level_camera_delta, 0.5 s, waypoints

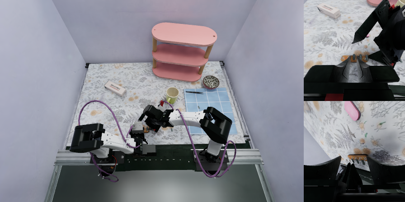R -56 903 372, -41 82 39, 73 55 -40, 88. L -93 892 331, -4 30 95, 100 -1 5, 19. Camera 949, -1 86 51, 100 1 0

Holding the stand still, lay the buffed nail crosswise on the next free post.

R502489502502501501501 L502479488501502500501
